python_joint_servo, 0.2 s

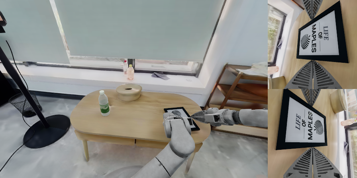R joints -69 -66 10 -93 -14 20 38, 551 -394 44, 65 35 -68, 70 7 71, 0. L joints 40 -19 55 -85 93 52 -55, 528 -215 39, 70 -22 -68, -71 -9 -70, 0. Base. Camera 38 26 597, 84 -2 -54, -2 -100 1
right.servo_j([-1.205, -1.158, 0.175, -1.615, -0.245, 0.354, 0.666])
right.gripper.move(0.000)
left.servo_j([0.690, -0.339, 0.968, -1.483, 1.630, 0.914, -0.964])
left.gripper.move(0.000)
base.move(0.000, 0.000, 0.000)

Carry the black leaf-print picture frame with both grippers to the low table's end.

right.servo_j([-1.198, -1.149, 0.151, -1.572, -0.262, 0.385, 0.644])
left.servo_j([0.687, -0.348, 0.964, -1.437, 1.593, 0.898, -0.907])
base.move(0.000, 0.000, -0.001)
